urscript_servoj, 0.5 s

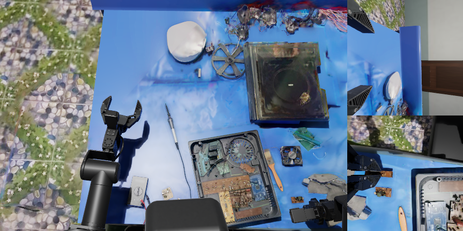R joints -84 -102 137 -111 15 7 36, 172 -490 52, 1 0 -100, 99 16 1, 10. L joints -2 12 -6 -90 9 11 -3, 595 226 170, 96 -13 -24, -14 -99 -2, 108. Camera 72 9 1351, 35 2 -94, 2 -100 -1
servoj([-1.4688, -1.7727, 2.3919, -1.9321, 0.2639, 0.1210, 0.6305]) # right
rq_move(232) # right
servoj([-0.0376, 0.2086, -0.1081, -1.5766, 0.1593, 0.1956, -0.0439]) # left
rq_move(0) # left

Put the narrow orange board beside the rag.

servoj([-1.4616, -1.6976, 2.4496, -1.8783, 0.2217, 0.1372, 0.5582]) # right
rq_move(255) # right
